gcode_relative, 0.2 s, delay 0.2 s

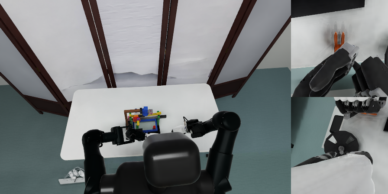R 305 -164 74, -52 29 -81, 84 35 -42, 19, tips -18 142 184, -14 179 188, -25 143 149, -46 148 144, -68 151 138. L 285 -40 18, -27 -2 -96, -8 -100 4, 14, tips 45 121 189, 46 178 194, 49 130 149, 69 134 140, 89 138 129. Camera -104 41 1182, 57 -2 -82, -4 -100 -1

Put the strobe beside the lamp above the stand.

T1 G91 G1 X-5.9 Y2.5 Z-12.7 A-0.1 B-0.1 C0.0 S25.1
T2 G91 G1 X0.7 Y0.3 Z-4.5 A0.0 B0.0 C0.0 S0.0
